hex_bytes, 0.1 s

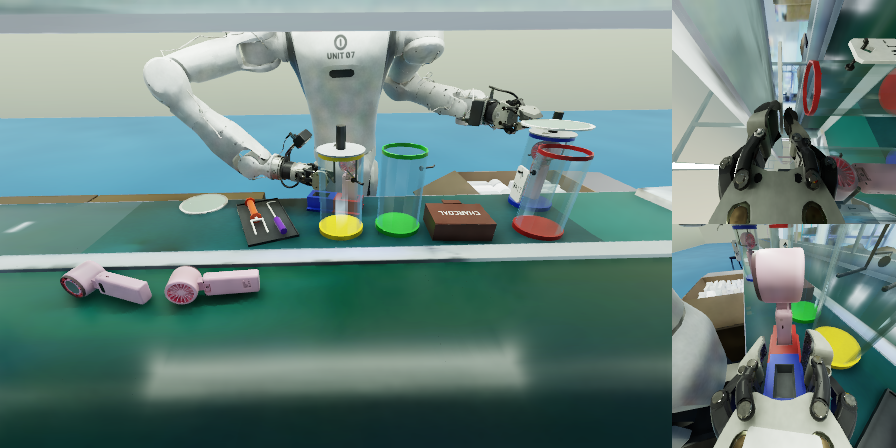R -25 338 875, 96 9 -27, -27 0 -96, 50. L 509 166 824, 29 -2 -96, 0 100 -2, 4. Camera 441, 0 50 87, 100 1 0

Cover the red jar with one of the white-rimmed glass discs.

8008008008008008009497FE8428417F2772807FFF
